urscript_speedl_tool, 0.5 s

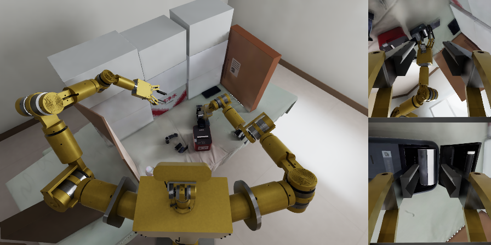R 125 1198 888, -10 88 47, -20 -48 86, 36. L -131 866 769, 57 75 33, 7 -44 89, 44. Camera 1255, -1 83 56, 100 1 0

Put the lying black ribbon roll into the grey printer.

speedl(in_tool([-0.002, 0.010, -0.024, 0.01, 0.00, 0.01]), a=5) # right
rq_move(154) # right
speedl(in_tool([0.000, 0.000, 0.000, 0.00, 0.00, 0.00]), a=5) # left
rq_move(128) # left
